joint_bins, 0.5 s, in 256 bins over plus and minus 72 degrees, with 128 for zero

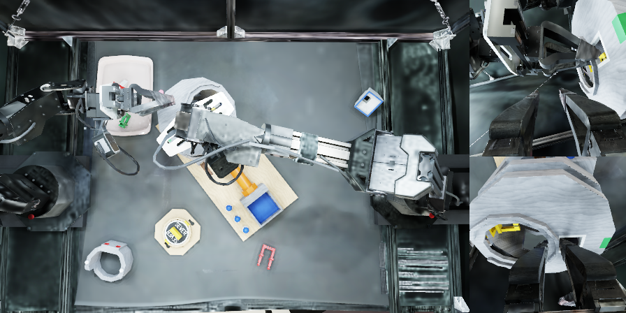R joints -11 37 -45 -10 87 -138, 152 85 188, 22 14 -96, -59 81 -2, 13. L joints 54 -13 53 -110 61 -126, 177 123 254, -3 -100 -7, 17 7 -98, 24. Camera 7 6 846, 10 -2 -99, 0 -100 2

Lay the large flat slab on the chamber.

128 127 130 128 126 128 0 128 128 128 128 128 128 102
